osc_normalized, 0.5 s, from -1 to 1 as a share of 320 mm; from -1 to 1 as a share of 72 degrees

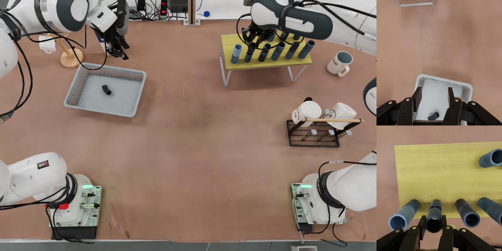R 578 -248 270, 0 0 -100, 7 -100 0, 30. L 488 270 343, 0 -26 -97, -100 -2 1, 48. Camera -91 18 1046, 36 1 -93, 0 -100 -1

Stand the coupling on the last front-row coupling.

[0.002, 0.004, -0.035, -0.021, 0.002, 0.008, 0.99, 0.000, 0.000, 0.000, 0.000, 0.000, 0.000, -0.07]
